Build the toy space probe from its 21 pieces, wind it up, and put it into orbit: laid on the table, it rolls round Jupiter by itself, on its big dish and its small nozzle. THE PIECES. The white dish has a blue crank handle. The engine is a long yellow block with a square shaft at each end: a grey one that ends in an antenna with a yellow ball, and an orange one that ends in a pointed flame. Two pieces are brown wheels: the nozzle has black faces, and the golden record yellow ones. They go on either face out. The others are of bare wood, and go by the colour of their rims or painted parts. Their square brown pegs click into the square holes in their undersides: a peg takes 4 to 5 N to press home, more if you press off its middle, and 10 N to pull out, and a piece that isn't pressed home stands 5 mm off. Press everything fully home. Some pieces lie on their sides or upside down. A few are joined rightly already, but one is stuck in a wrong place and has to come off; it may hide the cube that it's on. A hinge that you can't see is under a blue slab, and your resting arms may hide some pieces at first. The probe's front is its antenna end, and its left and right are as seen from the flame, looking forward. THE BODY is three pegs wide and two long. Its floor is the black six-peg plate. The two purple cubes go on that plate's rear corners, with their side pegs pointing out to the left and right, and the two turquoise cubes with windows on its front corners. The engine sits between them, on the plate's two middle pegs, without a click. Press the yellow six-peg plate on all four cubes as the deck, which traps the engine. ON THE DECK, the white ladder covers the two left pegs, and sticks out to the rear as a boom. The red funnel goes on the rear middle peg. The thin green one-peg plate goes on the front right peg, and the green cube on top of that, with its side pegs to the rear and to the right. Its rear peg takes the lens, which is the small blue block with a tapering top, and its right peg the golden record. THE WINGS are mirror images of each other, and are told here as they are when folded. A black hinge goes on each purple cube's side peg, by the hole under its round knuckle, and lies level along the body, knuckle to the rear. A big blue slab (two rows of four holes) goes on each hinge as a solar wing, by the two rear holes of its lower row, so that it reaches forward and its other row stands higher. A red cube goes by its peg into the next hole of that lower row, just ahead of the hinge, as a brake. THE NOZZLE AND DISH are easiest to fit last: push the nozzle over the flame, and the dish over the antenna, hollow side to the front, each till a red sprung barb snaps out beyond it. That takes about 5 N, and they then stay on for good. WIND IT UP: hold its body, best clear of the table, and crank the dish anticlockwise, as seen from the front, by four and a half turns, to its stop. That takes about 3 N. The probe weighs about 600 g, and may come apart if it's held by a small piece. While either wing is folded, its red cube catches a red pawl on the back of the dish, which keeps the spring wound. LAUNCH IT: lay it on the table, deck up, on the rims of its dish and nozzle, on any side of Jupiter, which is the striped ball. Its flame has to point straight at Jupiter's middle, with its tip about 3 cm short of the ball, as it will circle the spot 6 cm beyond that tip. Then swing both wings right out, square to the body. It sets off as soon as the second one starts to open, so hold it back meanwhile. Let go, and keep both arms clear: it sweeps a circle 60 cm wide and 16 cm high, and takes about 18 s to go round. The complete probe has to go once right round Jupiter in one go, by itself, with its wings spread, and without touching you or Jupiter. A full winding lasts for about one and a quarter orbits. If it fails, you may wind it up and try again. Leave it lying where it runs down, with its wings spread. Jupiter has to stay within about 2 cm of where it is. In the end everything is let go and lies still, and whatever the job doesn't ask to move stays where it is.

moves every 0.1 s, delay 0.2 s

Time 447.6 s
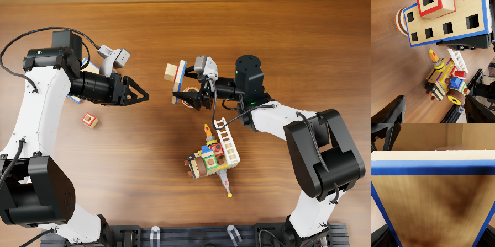C572 R488689342404522520523513596064 L469675322573567510567431474053

R476510513489507487490 L464505486503487519500
R471512510489507484490 L456505483503484522500
R471512506491506483490 L454504482504483523500
R475512502492506482490 L454505482504482523500
R478512500493506481490 L453506481504481523500
